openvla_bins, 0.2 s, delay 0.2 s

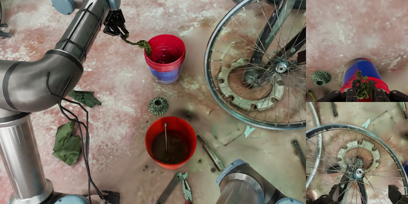R 434 -107 540, 10 1 99, -99 0 10, 88. L -130 -308 925, 56 51 66, 37 -86 35, 25. Camera 882, -8 -49 -87

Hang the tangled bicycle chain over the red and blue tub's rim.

128 128 128 128 128 128 255 133 132 133 128 128 128 1
